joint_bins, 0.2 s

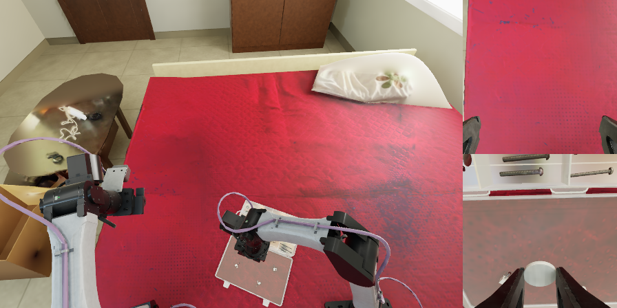R joints 58 115 80 -56 -1 84, 189 -2 57, -2 -1 -100, -44 -90 2, 23. L joints 13 75 91 -80 7 11, 273 353 317, 46 -1 -89, 0 -100 1, 90. Camera -67 56 907, 64 -1 -76, -6 -100 -3

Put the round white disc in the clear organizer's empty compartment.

128 128 128 128 128 128 47 128 128 128 128 128 128 255
